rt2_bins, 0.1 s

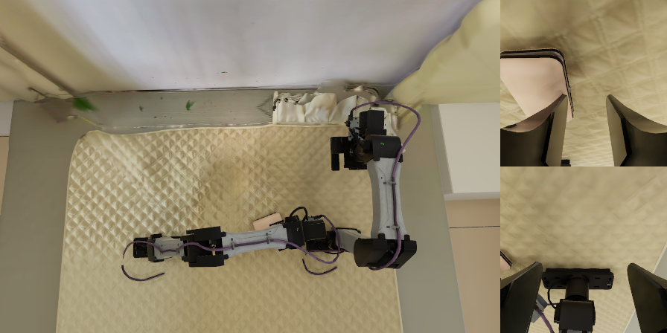R 242 -329 187, 16 0 -99, 0 -100 0, 86. L 24 -106 40, -3 -5 -100, -95 -30 5, 39. Camera 70 -11 1111, 19 -1 -98, -3 -100 0

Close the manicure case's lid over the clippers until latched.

0 128 128 128 128 128 128 0 128 128 128 129 128 128 141
